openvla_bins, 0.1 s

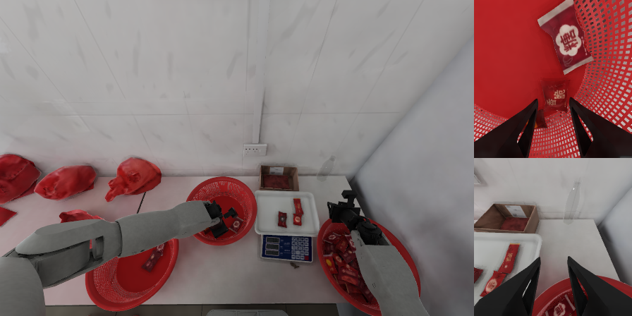R 429 204 792, 0 -24 97, 100 0 0, 45. L -88 344 867, 6 63 78, 52 65 -56, 52. Base. Camera 912, 0 -66 -75

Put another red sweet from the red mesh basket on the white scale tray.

128 128 128 128 128 128 129 128 128 130 128 128 128 149 128 128 128
